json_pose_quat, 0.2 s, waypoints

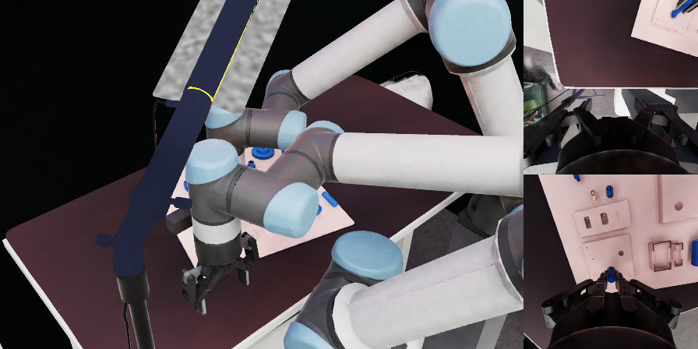R 371 256 59, 0 0 -100, -45 -89 0, 14. L 149 442 151, -1 -1 -100, 0 -100 1, 85. Camera -401 825 925, 60 -52 -61, -66 -76 -1
{"right": {"position": [0.371, 0.256, 0.059], "rotation": [0.002, -0.973, 0.229, -0.001], "gripper": 0.014}, "left": {"position": [0.149, 0.442, 0.151], "rotation": [0.006, 1.000, 0.002, -0.004], "gripper": 0.085}}

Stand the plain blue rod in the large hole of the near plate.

{"right": {"position": [0.371, 0.256, 0.056], "rotation": [0.001, -0.973, 0.232, 0.000], "gripper": 0.000}, "left": {"position": [0.149, 0.442, 0.150]}}
